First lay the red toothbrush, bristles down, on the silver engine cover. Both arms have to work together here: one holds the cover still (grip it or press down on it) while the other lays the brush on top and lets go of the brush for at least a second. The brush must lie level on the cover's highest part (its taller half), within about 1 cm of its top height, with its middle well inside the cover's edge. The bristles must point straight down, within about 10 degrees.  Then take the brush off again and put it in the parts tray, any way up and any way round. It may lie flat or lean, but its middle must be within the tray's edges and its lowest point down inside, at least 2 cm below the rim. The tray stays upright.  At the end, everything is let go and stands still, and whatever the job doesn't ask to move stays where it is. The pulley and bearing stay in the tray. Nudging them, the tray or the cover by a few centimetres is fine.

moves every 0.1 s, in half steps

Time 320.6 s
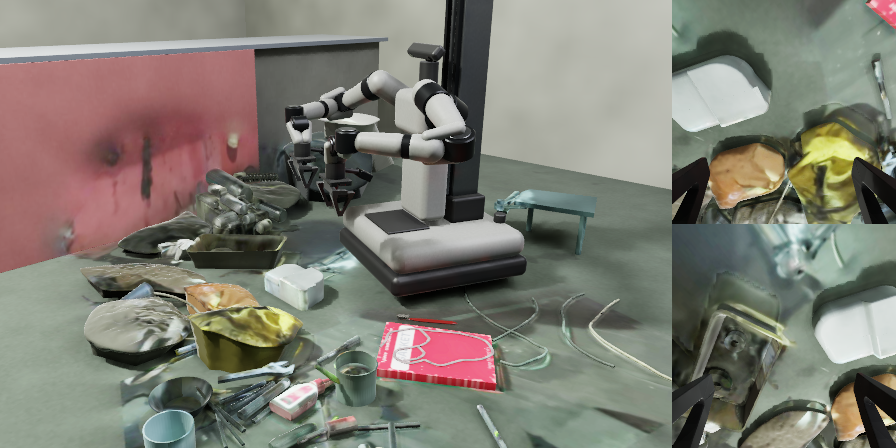C520 R474643735500600501534500406089e511585811 L501639654498600500535500406090e579582620

L511508498500490500460
L524516494500480500460
L538526488498470499461
L546534478496462499481e549440499
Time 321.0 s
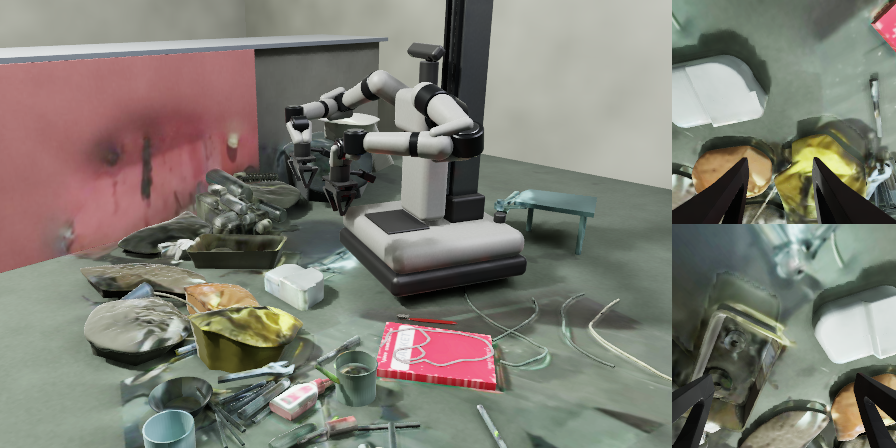C520 R474643735500600501534500406089e511585811 L505642654498600502549503413038e585578620

L550536480496462499500e548432502
L549532475494462498500
L542524477496462501500
L554536481497460497500
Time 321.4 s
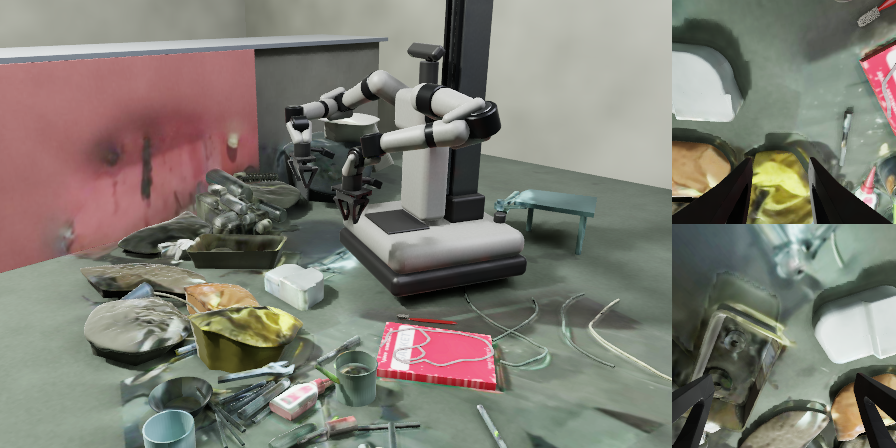C520 R474643735500600501534500406089e511585811 L514647651498600501572502430035e593566621

L554536481497460497500
L551532482496462499500
L549532481496462499500
L550534484498462499500
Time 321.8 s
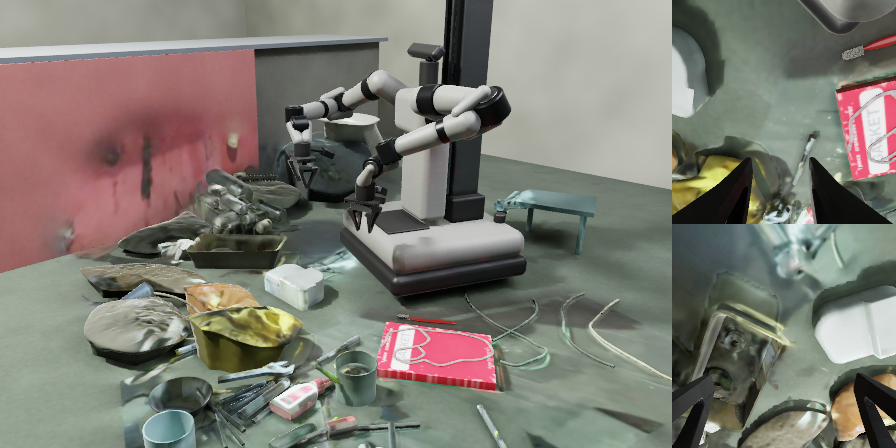C520 R474643735500600501534500406089e511585811 L523654649499600501589502454035e598559623

L548532483498462499500
L548530483496464499500
L541524481495464502500
L538522482495464502500
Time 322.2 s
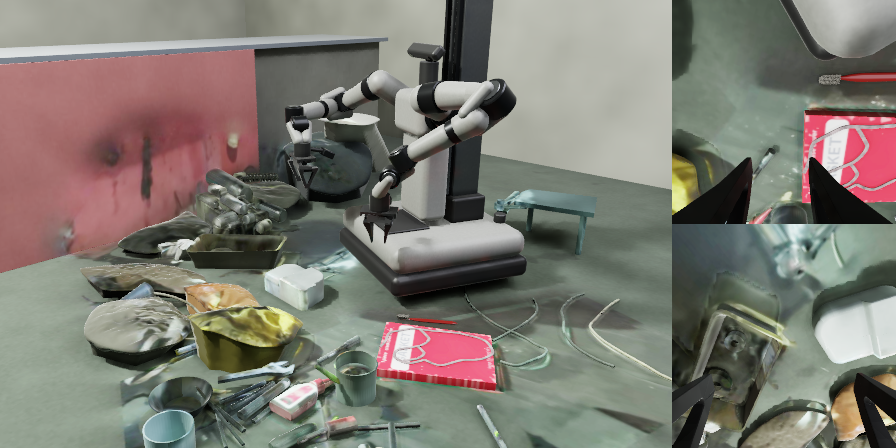C520 R474643735500600501534500406089e511585811 L534661647500600501598500480035e602555626

L542524483497462501500
L541524485497462501500
L545526488500460500500
L549528494503460499500
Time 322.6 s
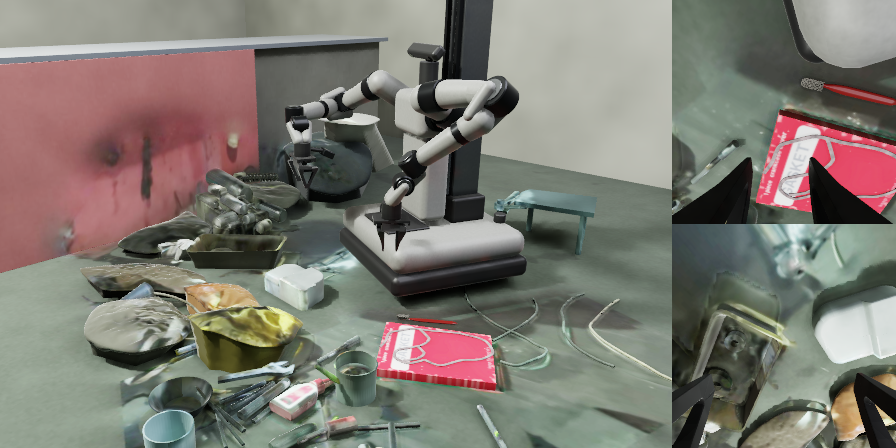C520 R474643735500600501534500406089e511585811 L541666643498600499600502506035e603554627

L548530490501460498500
L556534492503458497500
L555536490503458497500e508508507
L556536486501458496500e508510507
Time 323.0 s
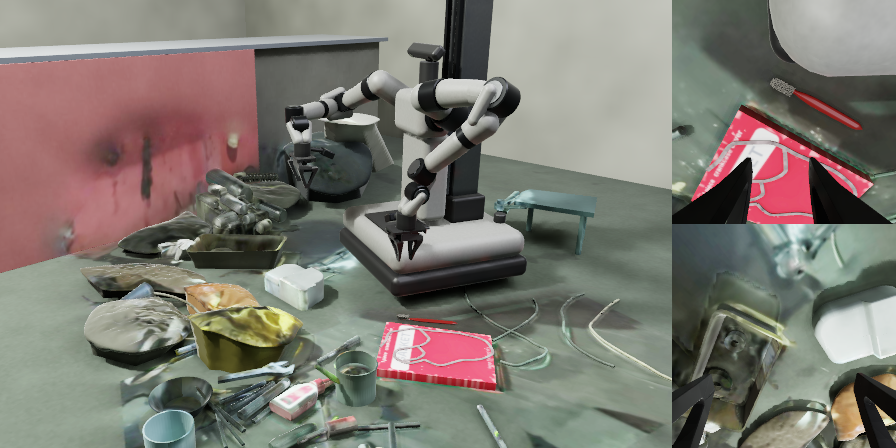C520 R474643735500600501534500406089e511585811 L553674642501600500594499535035e604555628

L537528486500460500500
L522522485497462503500
L546532489501460498500
L556538492501460496500
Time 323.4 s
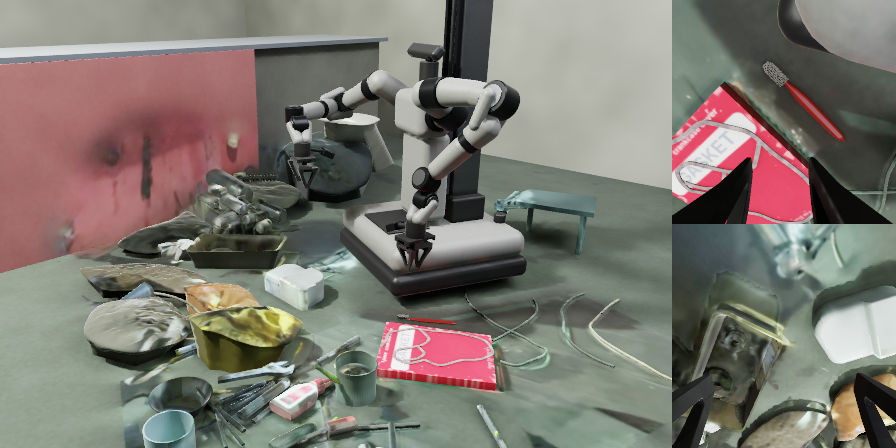C520 R474643735500600501534500406089e511585811 L558678638497600499581503558035e604557628

L559540496501458496500
L554538496503458497500
L557540495503460497500
L555540494503460497500
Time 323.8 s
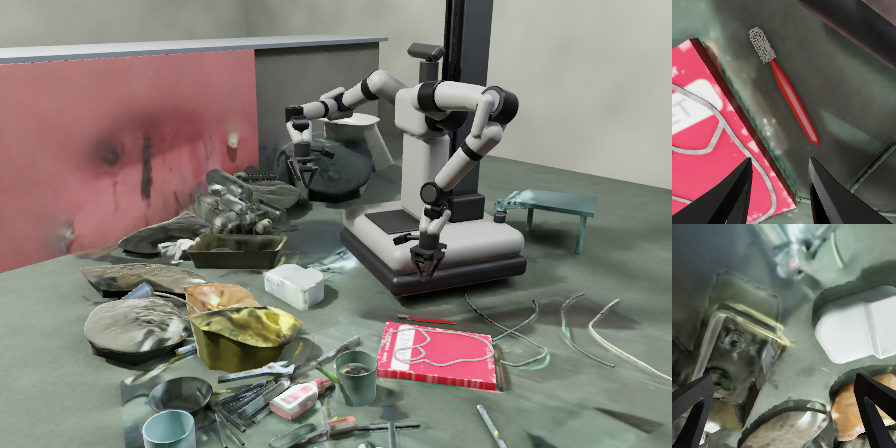C520 R474643735500600501534500406089e511585811 L567686636498600499561503579035e603560626

L554542498503460497500
L552544497503460497500
L553548495503460499500
L554550496503460499500
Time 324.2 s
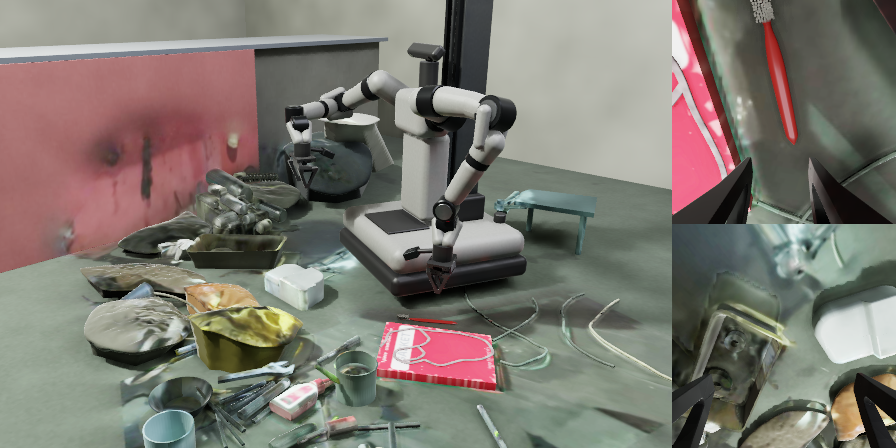C520 R474643735500600501534500406089e511585811 L577694634498600499537501593035e602565625

L546554497501466496500
L532554499501474496500
L521548501503480499500
L520536503503484499500
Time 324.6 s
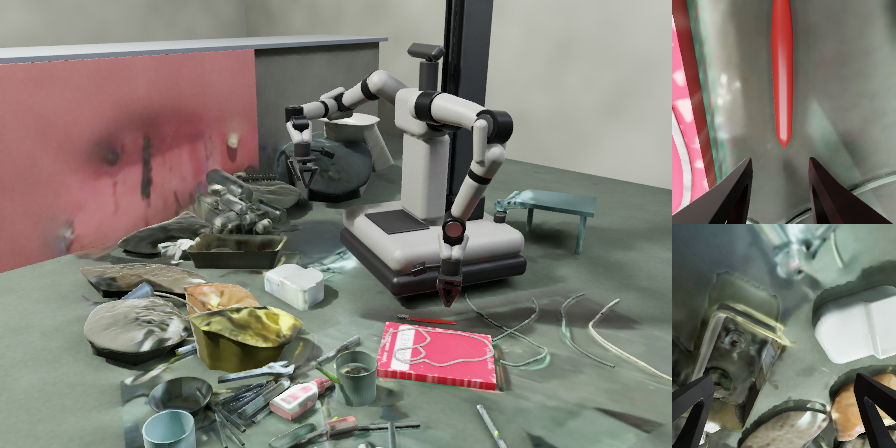C520 R474643735500600501534500406089e511585811 L583704633499600500521501598035e600573624

L514528503501490498500
L505526504
L501524504
L503520503
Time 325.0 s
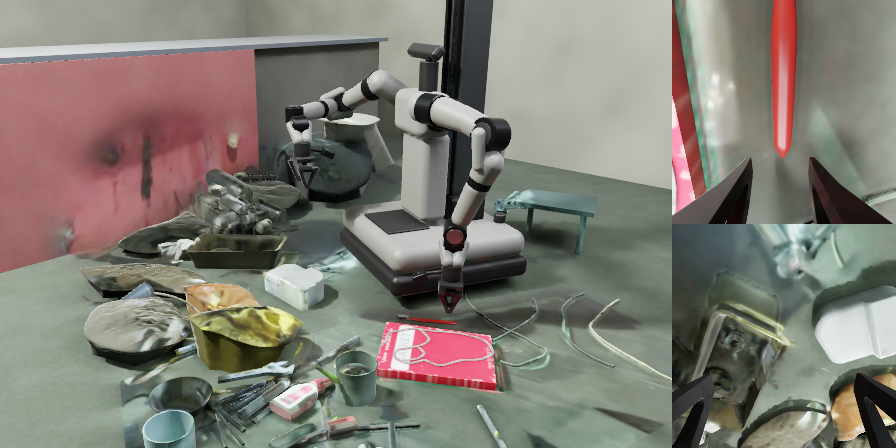C520 R474643735500600501534500406089e511585811 L583709633499600499519501598035e600578623

L506516502
L504514501
L503514503
L503514503
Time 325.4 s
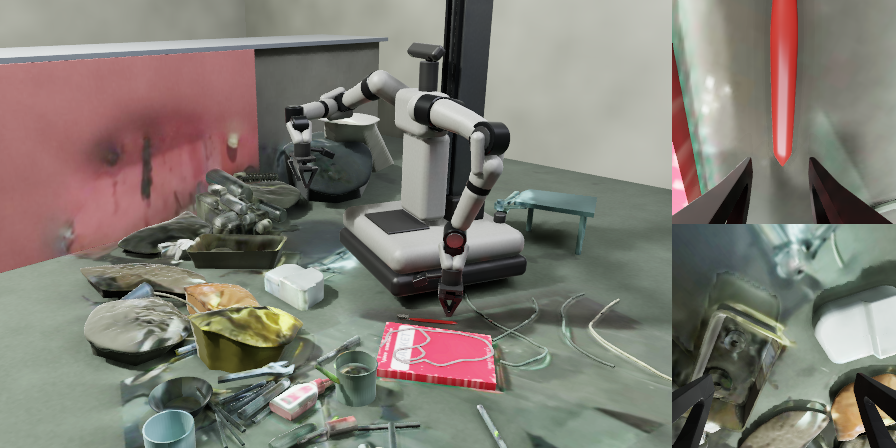C520 R474643735500600501534500406089e511585811 L583711633499600500519501598035e599580623

L505512504
L504508501
L504504501
hold
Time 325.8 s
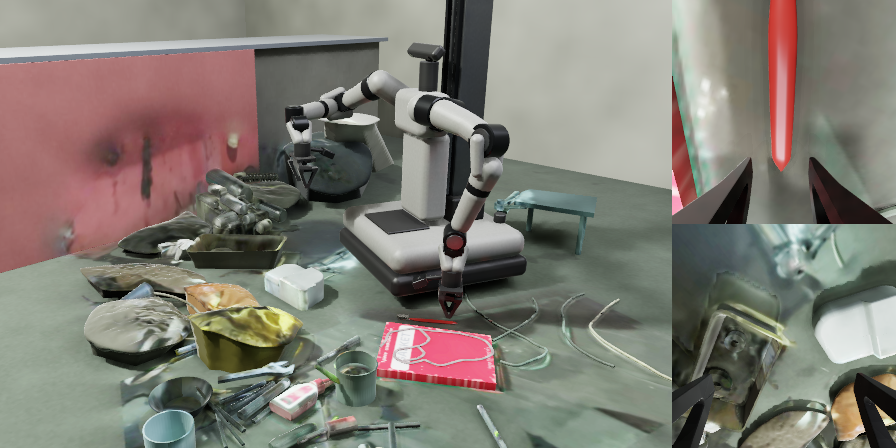C520 R474643735500600501534500406089e511585811 L583712633499600500519501598035e599581623

L504502501
L504502501
hold
hold
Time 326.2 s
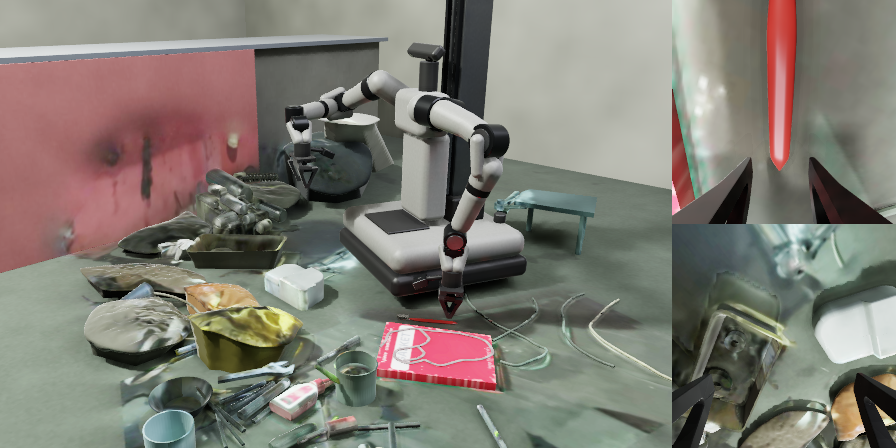C520 R474643735500600501534500406089e511585811 L584712633499600500518500598035e599581623

hold
hold
L498504499500502500500
L496508501
L494510500
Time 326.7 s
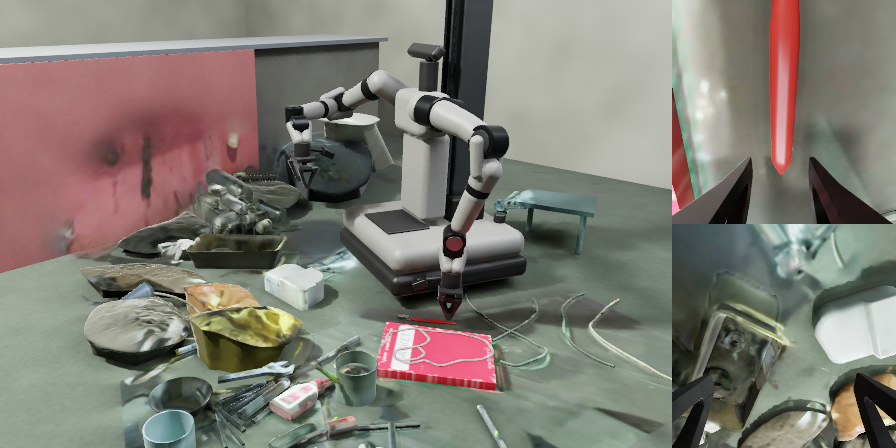C520 R474643735500600501534500406089e511585811 L583713633499600500518500598035e599582623

L495510502500504500500
L497512501
L499512502
L500512500
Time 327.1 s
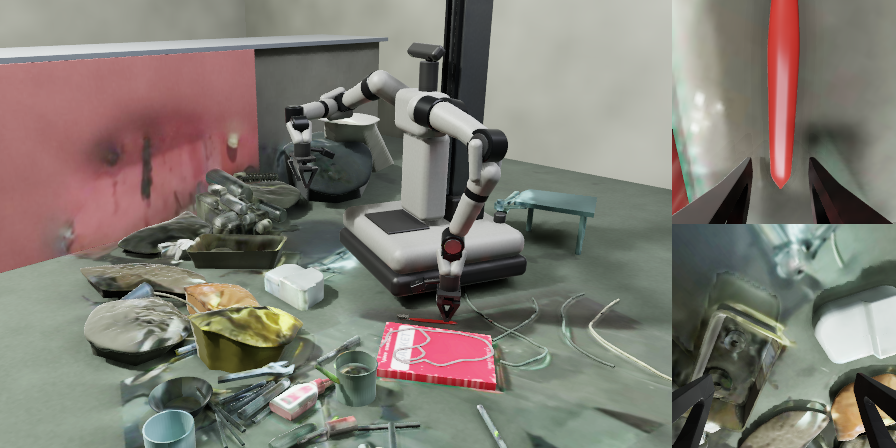C520 R474643735500600501534500406089e511585811 L582716633499600500518500598035e598585623

L500512500
L503512499
L502512501500506500500
L500512500
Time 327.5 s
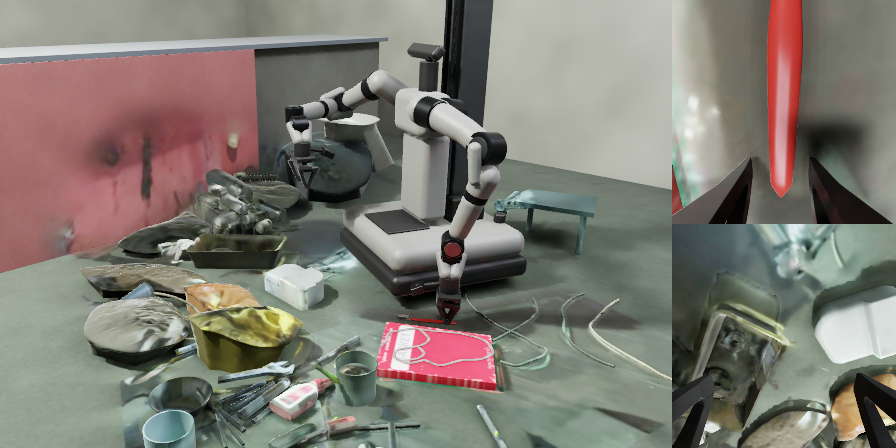C520 R474643735500600501534500406089e511585811 L583718633499600500518501598035e598587624

L497512501
L498512499
L500512500
L500512500
